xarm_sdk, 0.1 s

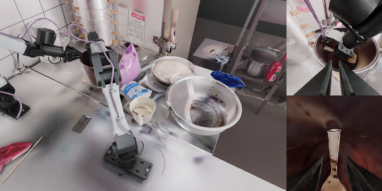R 436 81 83, 44 29 -85, 56 -83 1, 52. L 361 150 176, 69 -60 -41, -67 -75 -3, 16. Camera -309 -545 783, 64 30 -71, 44 -90 2
right.set_servo_cartesian([435.6, 81.4, 83.2, 179.5, -32.2, 34.4])
right.set_gripper_position(494)
left.set_servo_cartesian([361.1, 150.0, 176.5, -176.0, -66.0, -45.5])
left.set_gripper_position(147)

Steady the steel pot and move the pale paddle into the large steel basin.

right.set_servo_cartesian([436.2, 81.8, 79.9, 179.7, -33.8, 34.3])
left.set_servo_cartesian([354.4, 152.3, 146.6, -180.1, -61.8, -41.8])
left.set_gripper_position(139)
